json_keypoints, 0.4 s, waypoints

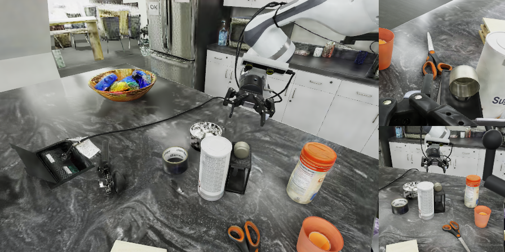R 494 54 190, -27 91 -31, 93 32 15, 87. Camera 373 558 492, 44 -71 -55, -84 -54 2
{"arm": {"points": [526.3, -55.9, 227.2, 444.2, 36.6, 182.5, 544.4, 71.1, 198.5]}}

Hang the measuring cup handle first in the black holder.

{"done": true}
